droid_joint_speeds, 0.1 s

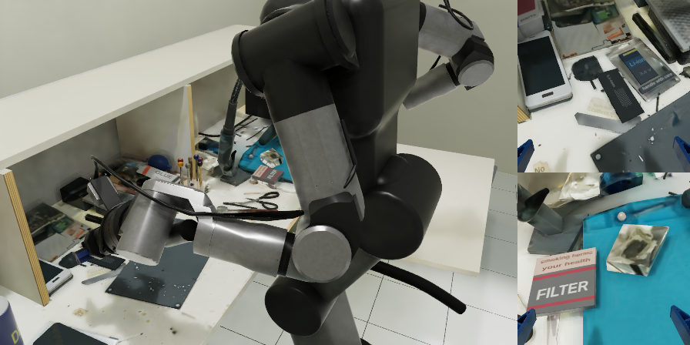R joints 49 -47 7 -120 54 10 5, 222 -361 112, 80 2 -60, -2 -100 -6, 101. L joints 20 11 21 -121 -124 -56 -47, 341 304 147, 77 -24 -60, -27 -96 3, 101. Camera -274 761 702, 44 -76 -48, -86 -50 2

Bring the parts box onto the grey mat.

[-0.51, -0.17, 0.27, 0.00, -0.85, 0.66, -0.32, 0.00, 0.00, 0.00, 0.00, 0.00, 0.00, 0.00, 0.00, 0.00]
